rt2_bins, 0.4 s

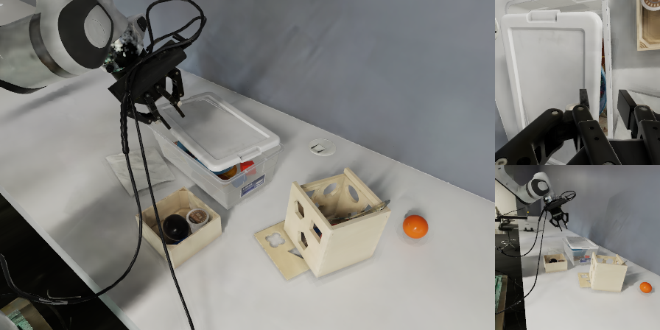R 487 157 234, 40 -11 -91, -89 21 -41, 34. Camera 89 -397 661, 58 50 -64, 65 -76 -1

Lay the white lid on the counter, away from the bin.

0 140 147 114 128 128 128 153
